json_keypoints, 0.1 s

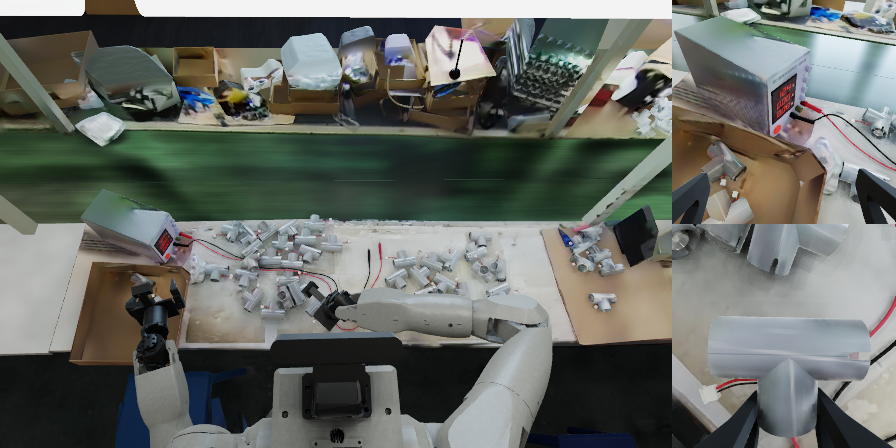R 400 12 65, 20 23 -95, 76 -65 0, 32. L 433 480 213, 90 26 -36, 28 -96 2, 89. Camera 29 20 1322, 48 -3 -88, -2 -100 2
{"right": {"points": [375.3, -15.5, 179.1, 379.6, 29.1, 64.8, 419.5, -4.8, 65.0]}, "left": {"points": [325.5, 448.8, 256.4, 448.6, 427.4, 214.1, 417.5, 532.3, 212.1]}}

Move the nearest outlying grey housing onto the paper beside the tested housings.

{"right": {"points": [375.2, 1.5, 171.7, 382.2, 41.8, 57.3, 411.4, 17.7, 56.9]}, "left": {"points": [323.7, 449.8, 254.9, 446.4, 427.9, 212.0, 415.8, 532.8, 210.1]}}
